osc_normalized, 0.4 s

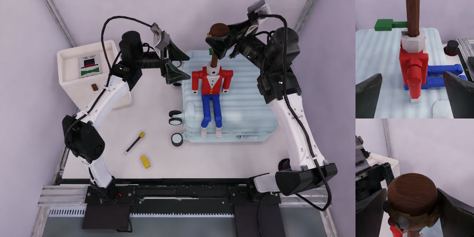R 361 -125 542, 69 69 20, 71 -71 1, 68. L 364 -28 407, 2 -100 0, -100 -2 -1, 85. Camera -198 -24 971, 52 4 -85, 1 -100 -4

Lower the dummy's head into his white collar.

[0.003, -0.001, -0.066, 0.001, 0.006, 0.004, 0.35, 0.000, 0.000, 0.000, 0.000, 0.000, 0.000, -1.00]
